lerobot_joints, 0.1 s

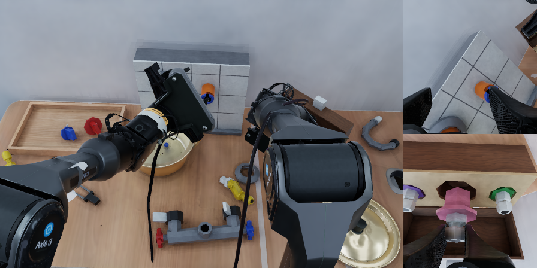R joints 1 99 -56 -62 36 -86, 408 -232 105, 52 -47 -71, 67 75 -1, 22. L joints -18 83 -37 19 -30 32, 396 9 211, 89 -40 -22, -42 -55 -72, 67. Camera -133 -41 702, 64 4 -77, 6 -100 0
{"right_j1.pos": 0.6, "right_j2.pos": 98.8, "right_j3.pos": -56.4, "right_j4.pos": -62.2, "right_j5.pos": 35.6, "right_j6.pos": -85.6, "right_grip.pos": 24, "left_j1.pos": -17.7, "left_j2.pos": 83.0, "left_j3.pos": -36.8, "left_j4.pos": 18.8, "left_j5.pos": -30.3, "left_j6.pos": 31.9, "left_grip.pos": 73}

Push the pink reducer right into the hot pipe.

{"right_j1.pos": 0.8, "right_j2.pos": 97.2, "right_j3.pos": -57.1, "right_j4.pos": -60.8, "right_j5.pos": 37.4, "right_j6.pos": -87.2, "right_grip.pos": 0, "left_j1.pos": -13.3, "left_j2.pos": 79.9, "left_j3.pos": -35.5, "left_j4.pos": 51.1, "left_j5.pos": -34.2, "left_j6.pos": 23.3, "left_grip.pos": 65}
